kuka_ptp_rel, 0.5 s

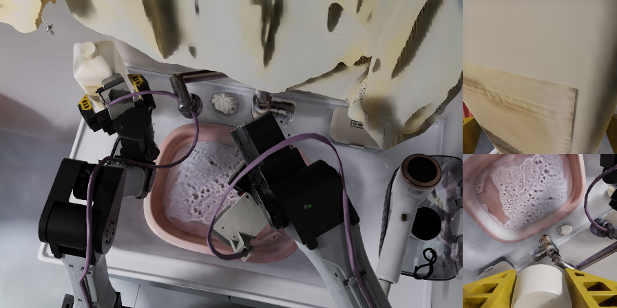R joints 41 99 121 -92 -1 -114, 259 -4 330, 25 23 -94, 38 87 32, 35. L joints 0 117 44 60 -40 -7, 462 340 115, 74 65 -18, 65 -76 -3, 94. Camera 58 -4 1085, 31 6 -95, 20 -98 0

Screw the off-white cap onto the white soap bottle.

R: GRIP(0.0)
L: PTP_REL {A1 0.09, A2 -0.33, A3 -0.08, A4 -0.55, A5 -0.22, A6 -0.24}
L: GRIP(46.1)
